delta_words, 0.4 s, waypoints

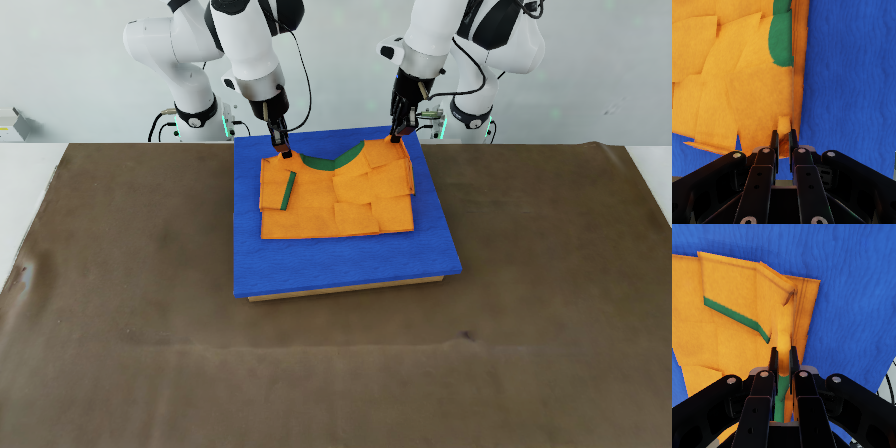R -98 707 691, 19 98 -6, -14 8 99, 11. L 146 680 717, -15 98 -9, -12 8 99, 12. Camera 884, 2 82 57, 100 -2 0

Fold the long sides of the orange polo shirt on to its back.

R left 3 up 47 near 32 tipnear 6 cw 1 close 11 L right 10 up 24 near 27 tipnear 6 ccw 1 tipright 1 close 12
